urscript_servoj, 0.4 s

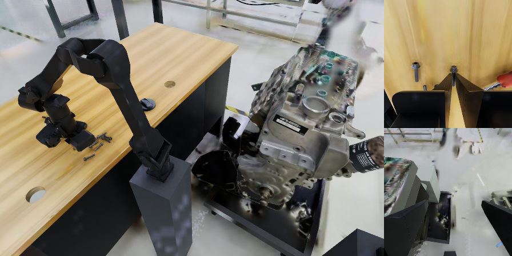R joints -1 71 73 -44 0 1, 354 -315 276, 75 -1 -66, -3 -100 -1, 86. L joints 98 102 62 -50 0 -71, -39 607 20, 0 0 -100, 20 98 0, 3. Camera -325 40 618, 62 31 -72, 43 -90 -1
servoj([-0.0117, 1.2316, 1.2694, -0.7595, 0.0029, 0.0186]) # right
rq_move(0) # right
servoj([1.7045, 1.7833, 1.0766, -0.8681, -0.0012, -1.2325]) # left
rq_move(245) # left

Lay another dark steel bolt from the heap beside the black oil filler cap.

servoj([1.7066, 1.7411, 1.1396, -0.9768, 0.0016, -1.2285]) # left
rq_move(255) # left
